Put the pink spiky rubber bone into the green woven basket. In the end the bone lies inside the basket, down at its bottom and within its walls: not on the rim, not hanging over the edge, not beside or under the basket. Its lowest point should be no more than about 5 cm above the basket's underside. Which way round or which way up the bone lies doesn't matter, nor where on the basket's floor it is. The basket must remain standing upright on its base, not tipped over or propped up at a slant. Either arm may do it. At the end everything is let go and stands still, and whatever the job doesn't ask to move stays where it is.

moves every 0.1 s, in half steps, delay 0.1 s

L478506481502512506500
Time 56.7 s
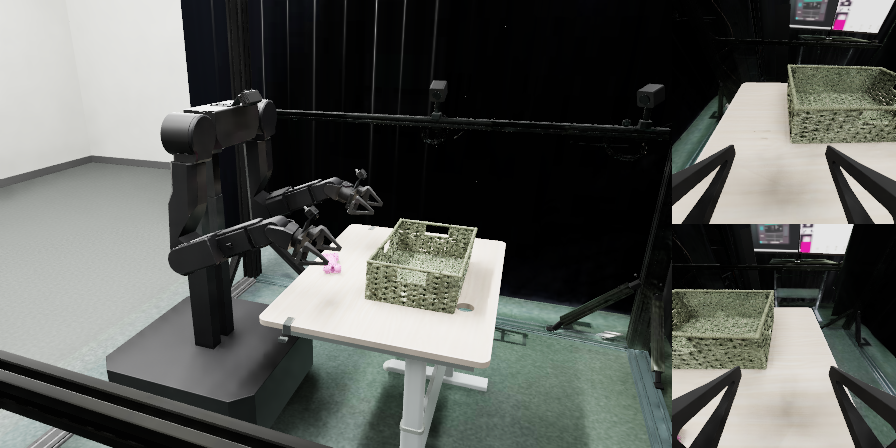C521 R503641563589532467465499406099e390656593 L541642669587533464462499407099e437656722

L457512465507522512500
L432512444511534517492
L416516435516542520492
L418516439520546518491
L423518441519546516500
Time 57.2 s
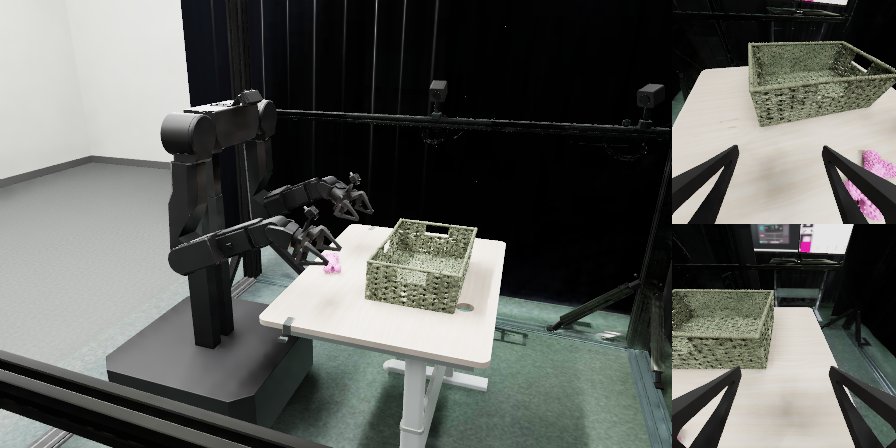C521 R503641563589532467465499406099e390656593 L527645655569548446440498420090e438655724

L434518448522544513493
L438514448522546513500
L450508450522546509493
L456516457526544507500
L458526462529544508493
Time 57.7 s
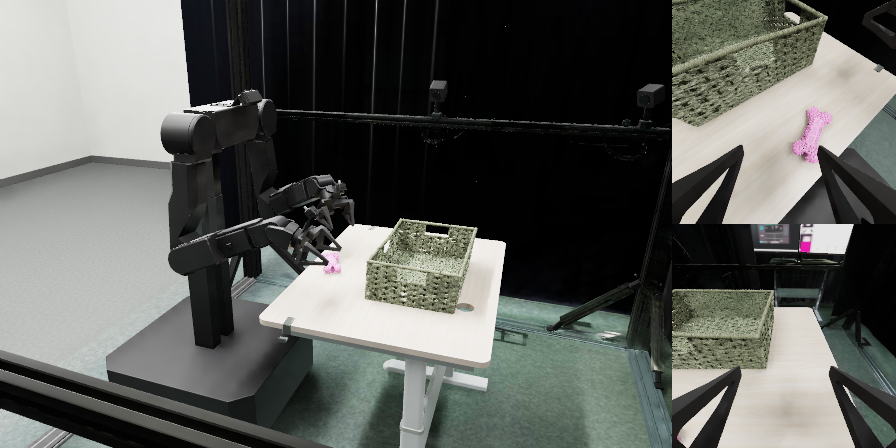C521 R503641563589532467465499406099e390656593 L507650639532568434411499455078e450653727

L461530465529544508495
L475528477526538505494e592468511
L483524483524532502500e593462514
L496524500523524498500
L497518497515518501500
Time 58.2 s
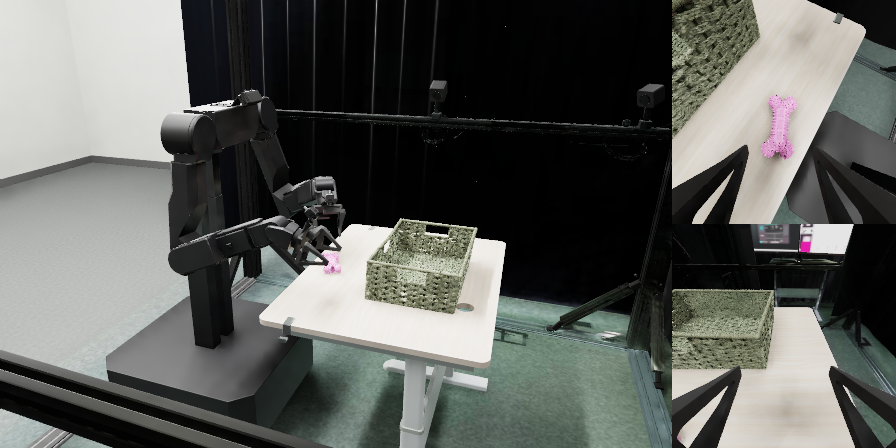C521 R503641563589532467465499406099e390656593 L498654631509580440401500485070e466648727

L501514502511508502500e536480510
L508510505506502500500e528482513
L514506514505500496500
L509508514
L509506512
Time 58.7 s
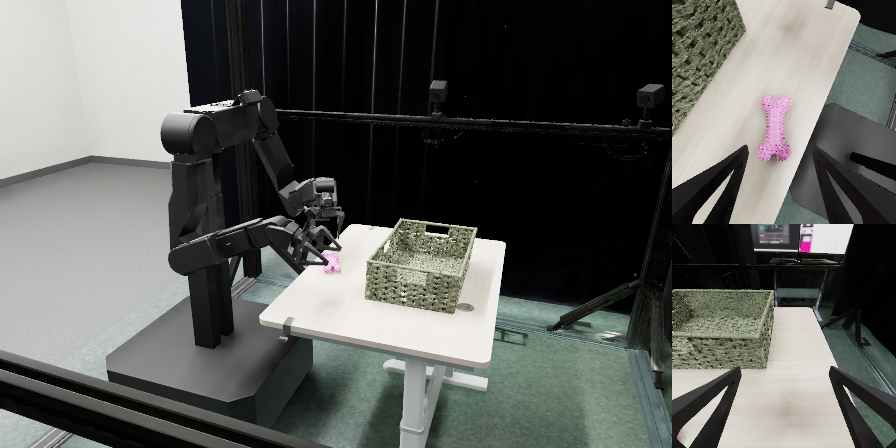C521 R503641563589532467465499406099e390656593 L497656630504582444400500491070e472646727

L508506510
L508506510
L507504506
L503504503
hold
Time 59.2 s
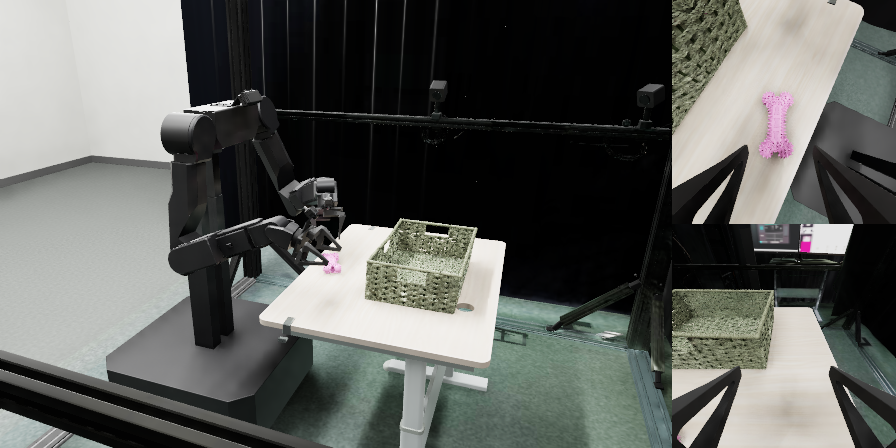C521 R503641563589532467465499406099e390656593 L497656631505583445400500491070e473645727

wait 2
L512502481504502500500
L523504457510504503500
L524526449511504502492e559478457
L508548446507504502492e546480464
L493552475510506503500
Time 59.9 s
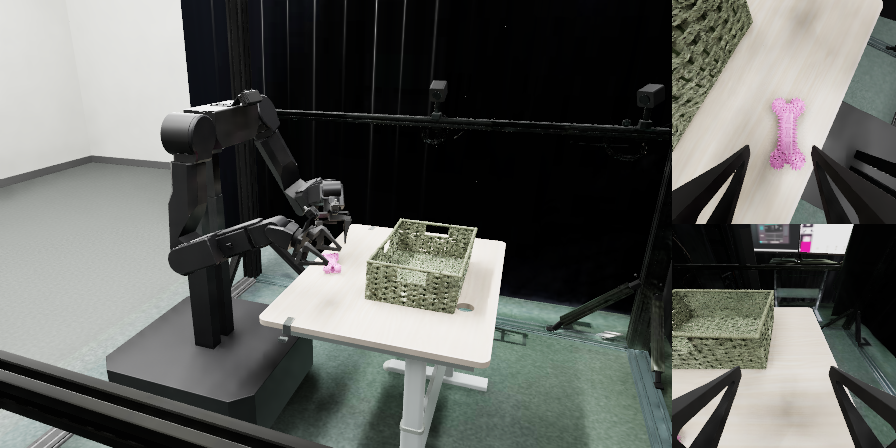C521 R503641563589532467465499406099e390656593 L502659625505586450400501492065e479643723

L497550491508502504500
L495550491
L493550494e509494501
L490542495e511492502
L491530503505502502500
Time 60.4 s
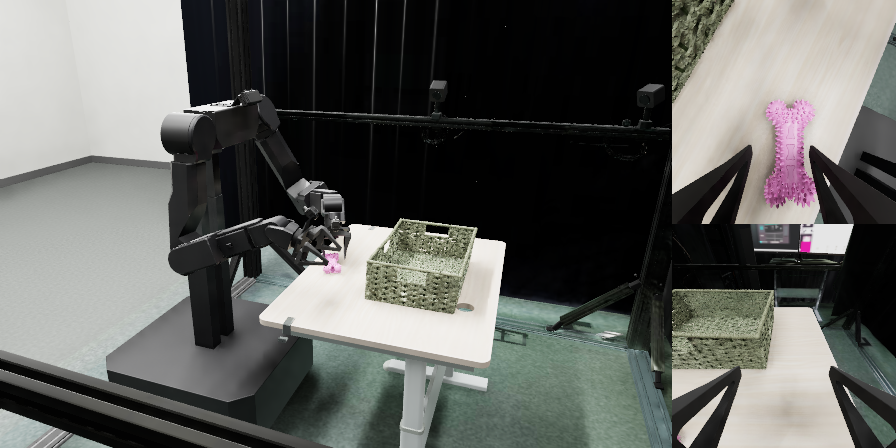C521 R503641563589532467465499406099e390656593 L502671623503588452400500493062e482641721

L503512501
L503502497500500500460
L501498497499500498460
L500496496499500498460
L500496496499500498472
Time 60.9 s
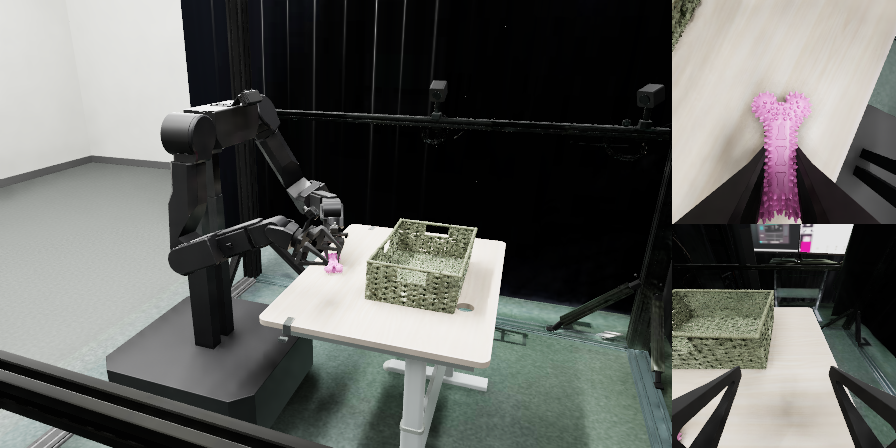C521 R503641563589532467465499406099e390656593 L502675623502589454400499493026e482641722

L499496496500502500478
L499496496500502500478
L500494494498500501478
L500474496496500500490
L499452496
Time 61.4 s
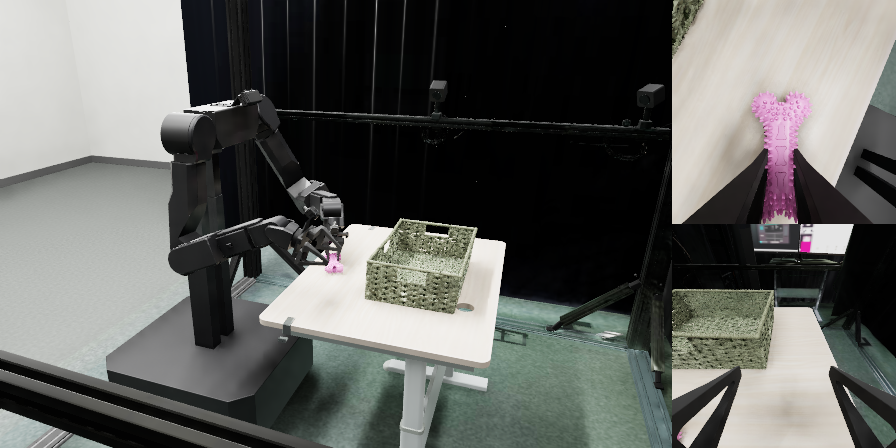C521 R503641563589532467465499406099e390656593 L502675623503589454400499493024e483640722

L502414493482502498490
L508386488471502496490e524474525
L514400497472500493490e525474531
L511422502476500492490
L498462501487500499490
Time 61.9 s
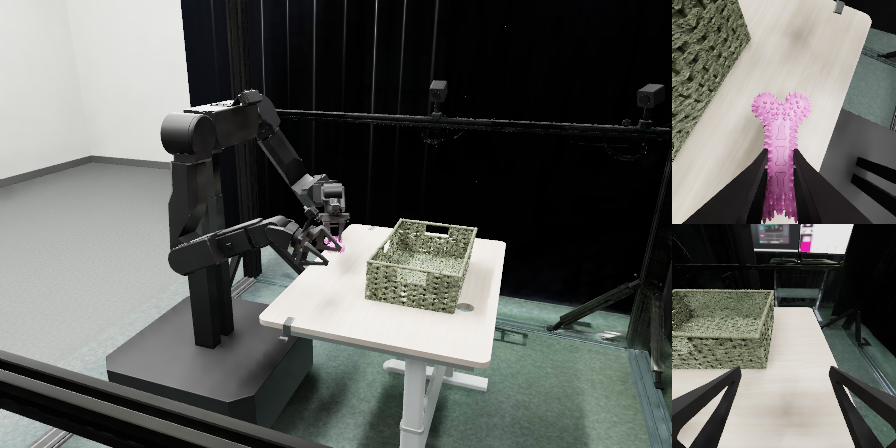C521 R503641563589532467465499406099e390656593 L503657622504581442400500494024e486637725

L496484501
L495498504
L495498504
L495498504
L497498503
hold
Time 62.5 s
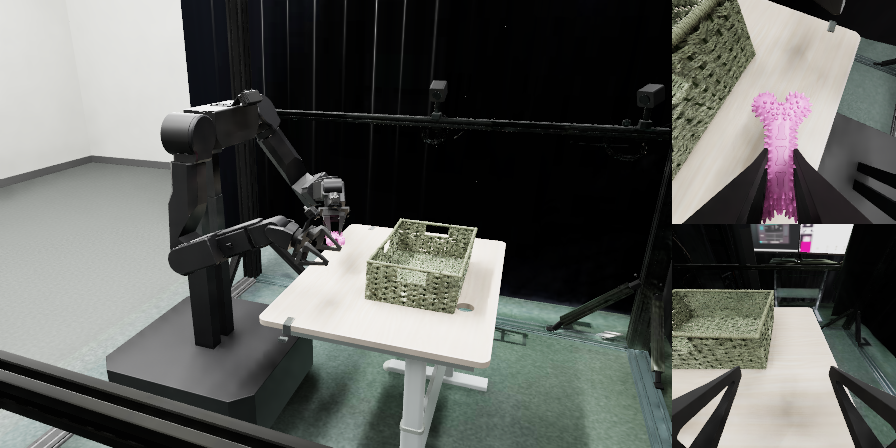C521 R503641563589532467465499406099e390656593 L503653622504579438400501494023e487637726

L496502501
hold
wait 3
L519474495494494500490
L538448492487486500490
L577428484483474496490
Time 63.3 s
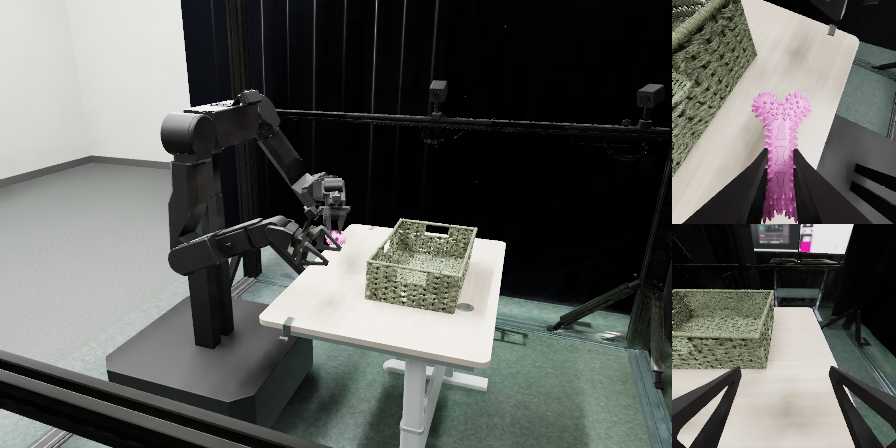C521 R503641563589532467465499406099e390656593 L505651622505577437400498490023e487636726

L601416473485468493490
L623420463489464493490e553470446
L627436453492464496490e558468432
L631464457502464499490
L632480459506464504490
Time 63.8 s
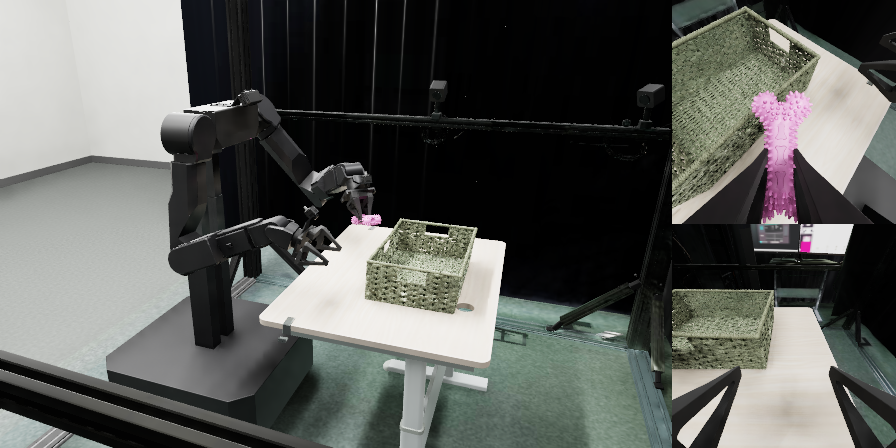C521 R503641563589532467465499406099e390656593 L531636619526572436408499461024e495631719

L633496457509464507490
L635510461512464508490
L625542462515468512490
L615568466518472515490
L588600472520480518490
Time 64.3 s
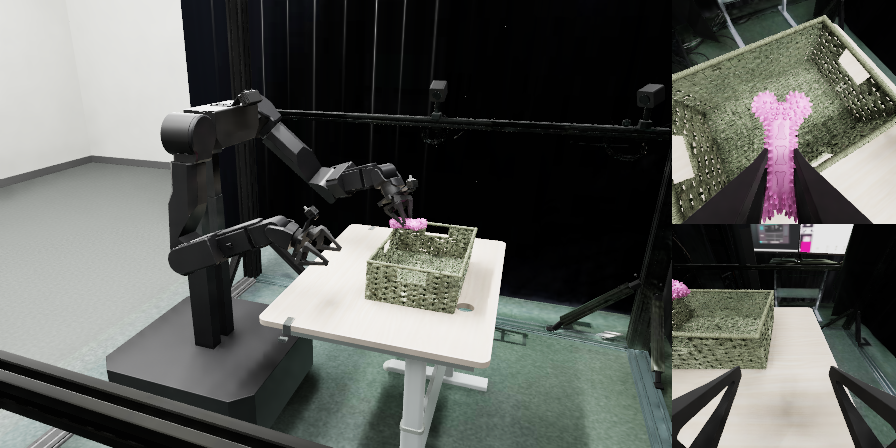C521 R503641563589532467465499406099e390656593 L562639612539579452423499436024e505622701

L568618477520486518490
L537622484519492516490
L517612489516494513490
L505584490512498508490
L500562489510500505490
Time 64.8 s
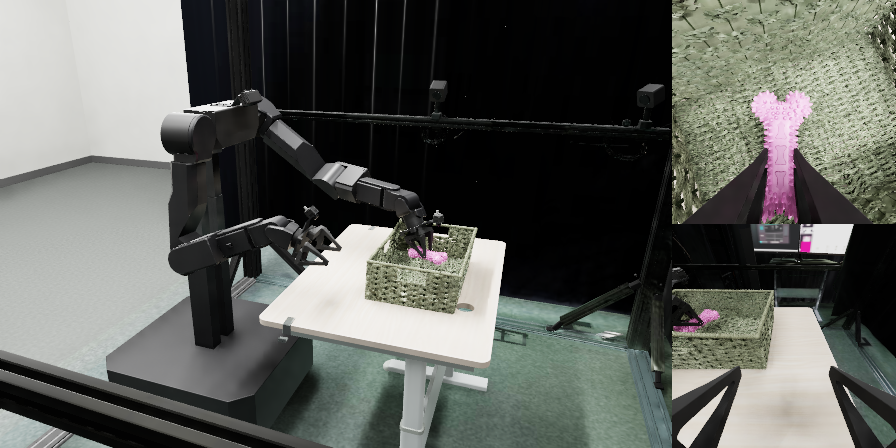C521 R503641563589532467465499406099e390656593 L575664610534587464431497428024e508614687

L499534485507502502490
L497518482
L499500479
L493500481
L491500482
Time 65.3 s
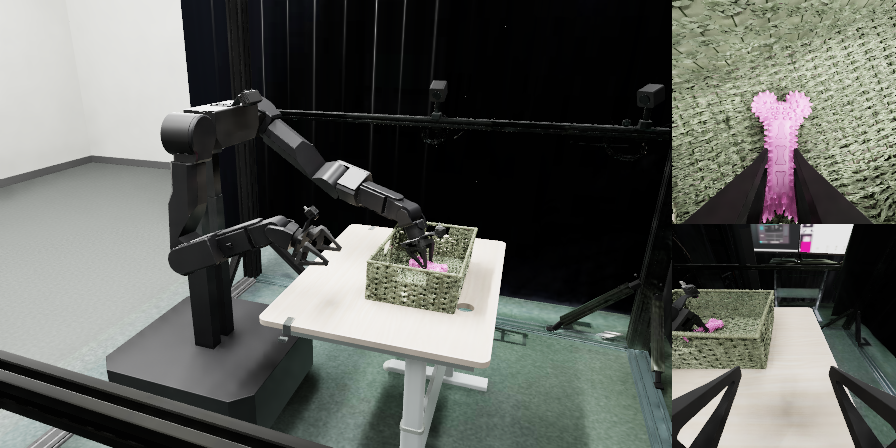C521 R503641563589532467465499406099e390656593 L576672610532589467432498427024e509612682

L492498484
L492500484
L492498484
L492498484
L493498488
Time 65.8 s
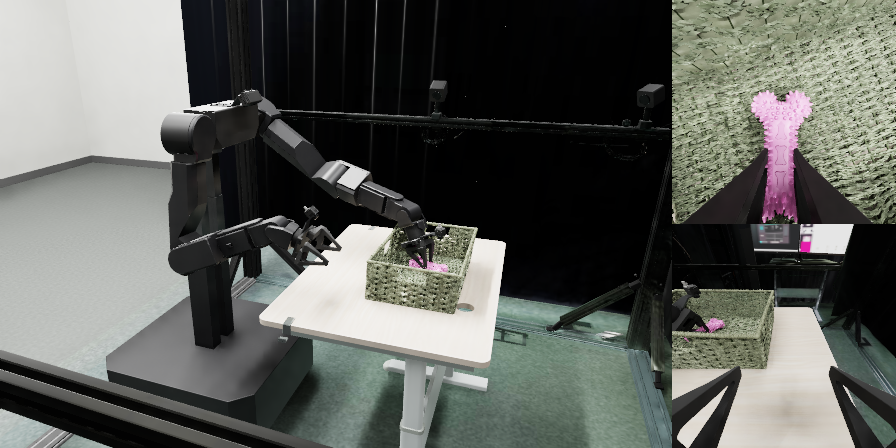C521 R503641563589532467465499406099e390656593 L576672609532589468431499427023e509612681

L499498496
L503498503
L504498505
L504498505
L504498505
L504498505
L504500505
L504500505
L503500503
hold
L503498501500500500533
L503498501500500500533
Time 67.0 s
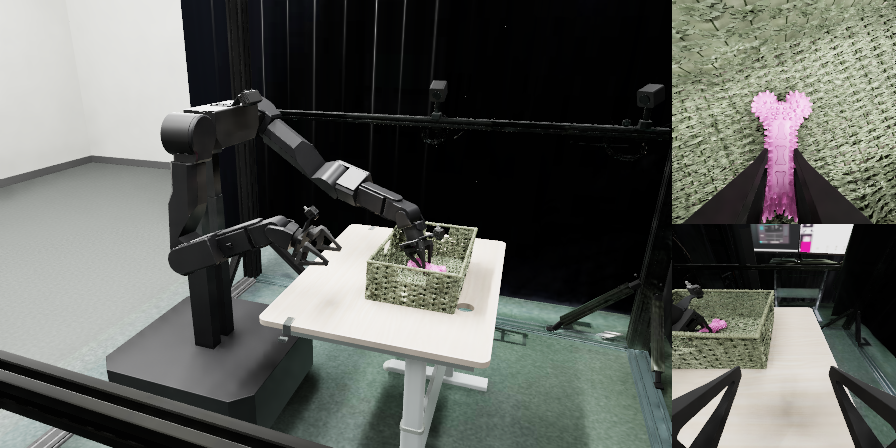C521 R503641563589532467465499406099e390656593 L575672608532589467430499428025e508612680

L503498501500500500528
L500500500500500500509
hold
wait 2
L499470503
L498438505499500498500
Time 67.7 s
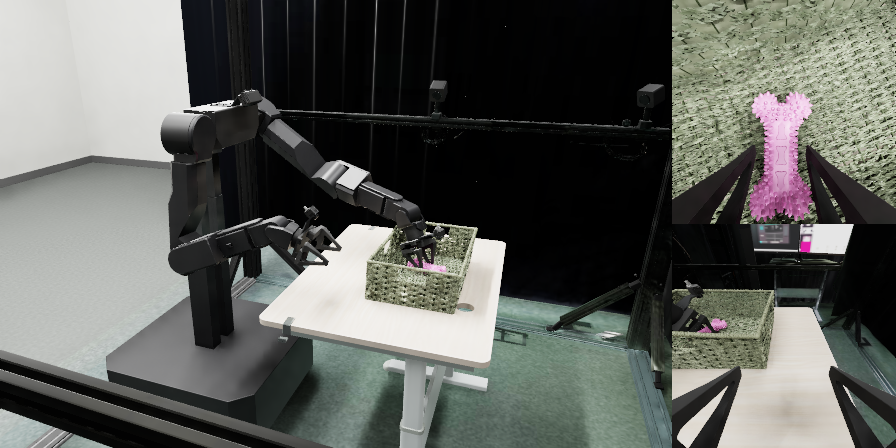C521 R503641563589532467465499406099e390656593 L574672608530591470431499428055e509612682

L497388503490502491507
L490368512487502488507
L482378520484502485507
L473392519483504483500
L470422517484504487500
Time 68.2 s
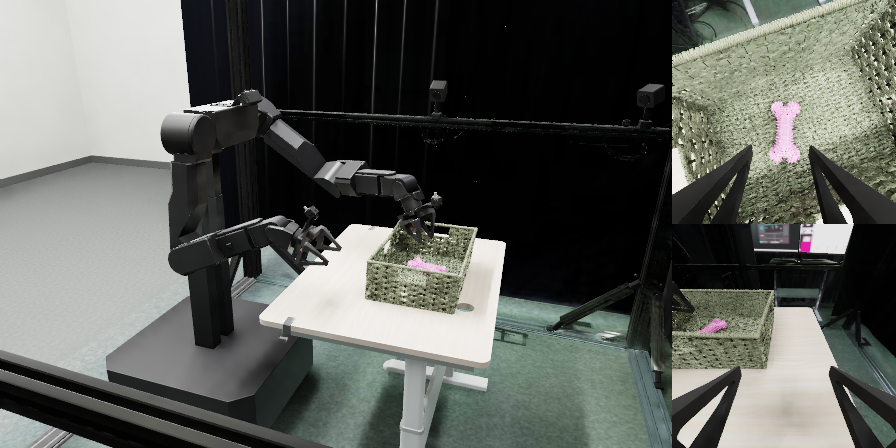C521 R503641563589532467465499406099e390656593 L573646611537586464431500428062e509614691

L473442519485502488500
L484474514492500495500
L491494510
L494506507
L496506508
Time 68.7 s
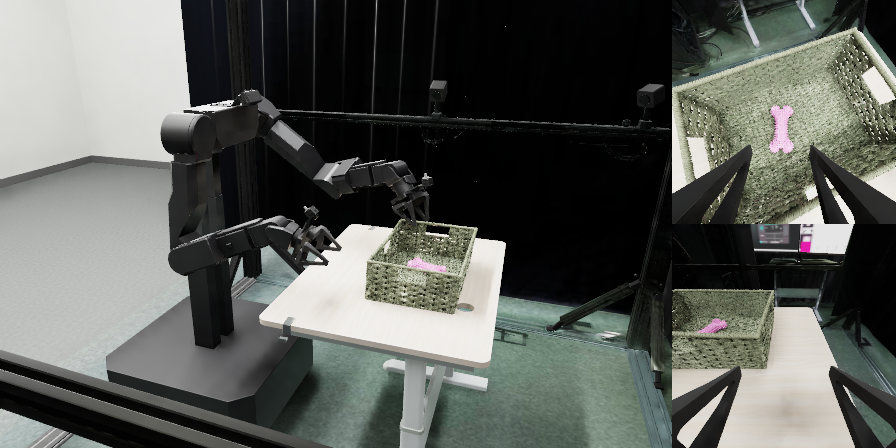C521 R503641563589532467465499406099e390656593 L569635613542580458430500429063e508617697

L496508508
L496508508
L496506508
L500504504
hold
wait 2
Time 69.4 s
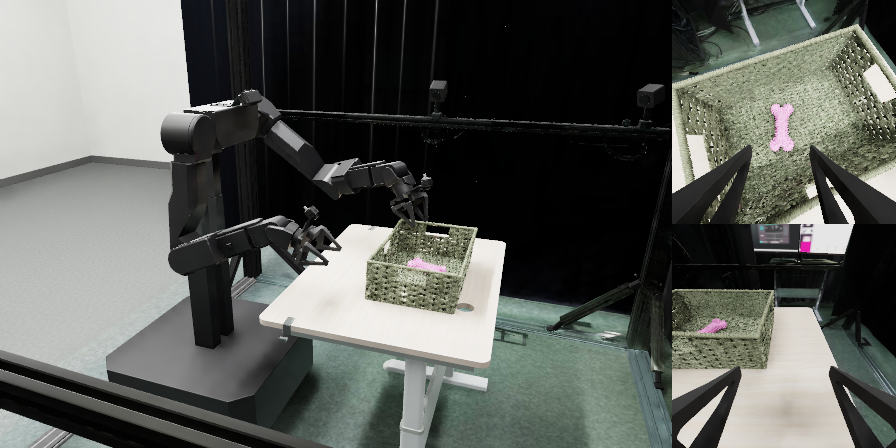C521 R503641563589532467465499406099e390656593 L569636614542580458430499429063e508618698

hold
hold
hold
hold
hold
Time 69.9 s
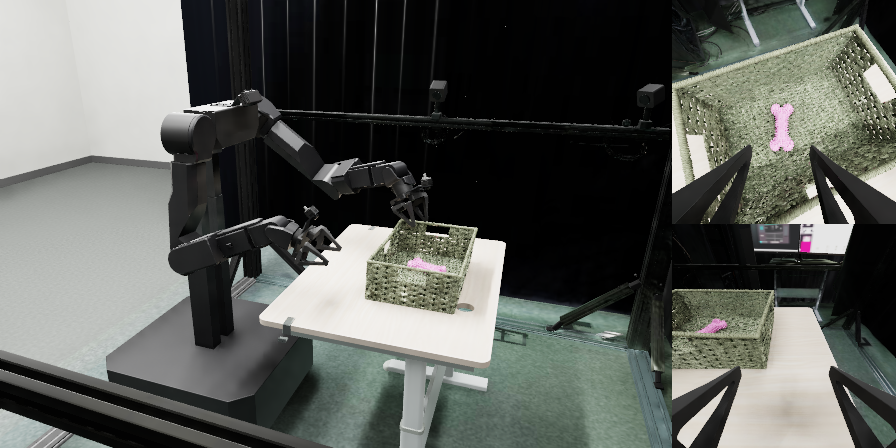C521 R503641563589532467465499406099e390656593 L569636614542580458430499429063e508618698

hold
hold
hold
hold
hold
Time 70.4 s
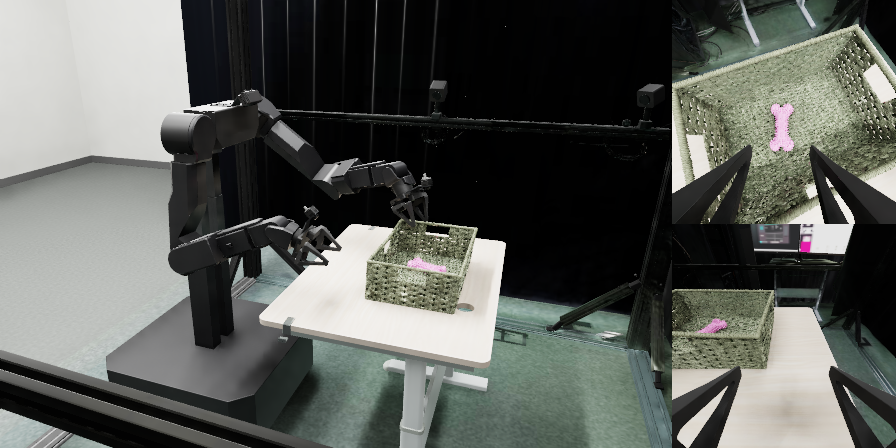C521 R503641563589532467465499406099e390656593 L569636614542580458430499429063e508618698

done
